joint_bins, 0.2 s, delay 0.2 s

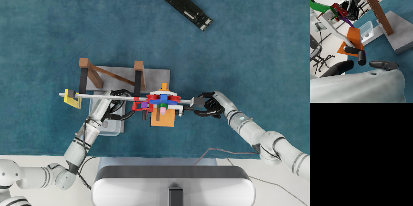R joints 38 -72 28 -97 10 18 -24, 397 -125 113, -9 97 -24, 81 -7 -59, 30, tips 1 102 111, -9 127 137, -14 82 80, -29 82 69, -48 84 66. L joints -45 -90 3 -88 69 74 -43, 389 80 181, -5 -100 4, 100 -5 -2, 26, tips -5 97 111, 14 118 137, 14 82 75, 29 81 63, 47 85 58. Camera 218 13 1135, 19 0 -98, 0 -100 0

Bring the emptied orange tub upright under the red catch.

127 127 129 128 125 127 128 0 129 130 123 128 122 126 128 128 128 128 128 128 128 128 128 128 128 128 128 128 128 128 26 128 128 128 128 128 128 128 128 128 128 128 128 128 128 128
